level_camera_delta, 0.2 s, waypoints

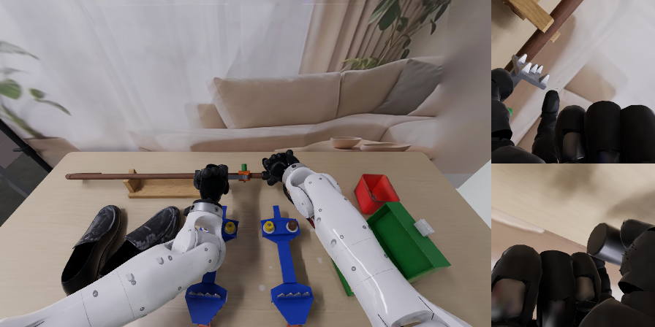R 81 547 475, -42 89 19, -2 21 -98, 27, tips -12 -131 202, 7 -166 202, -4 -124 120, -5 -129 104, 21 -117 96. L -103 497 421, -2 77 64, 0 -64 77, 44, tips -26 131 205, -2 178 198, -4 128 108, 4 136 94, 15 128 80. Camera 622, -1 72 70, 100 1 0

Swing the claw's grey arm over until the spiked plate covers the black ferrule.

R501500500500500500473t500500500i500500500m500500500r500500500 L501508510497498501503t500500500i500500500l500500500
